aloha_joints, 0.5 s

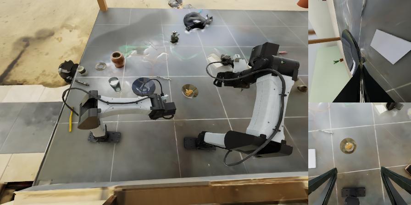R joints -13 78 98 -84 -6 -12, 274 -357 304, 46 0 -89, 2 -100 0, 98. L joints -73 104 83 -77 -58 -8, 227 53 188, 80 31 -52, -49 -18 -85, 4. Camera -95 1 750, 45 1 -89, 7 -100 3
[-1.276, 1.809, 1.454, -1.343, -1.018, -0.142, 0.04, -0.222, 1.354, 1.713, -1.470, -0.101, -0.217, 1.00]

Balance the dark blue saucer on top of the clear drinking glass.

[-1.153, 1.773, 1.399, -1.371, -1.016, -0.193, 0.00, -0.222, 1.354, 1.713, -1.470, -0.101, -0.217, 1.00]
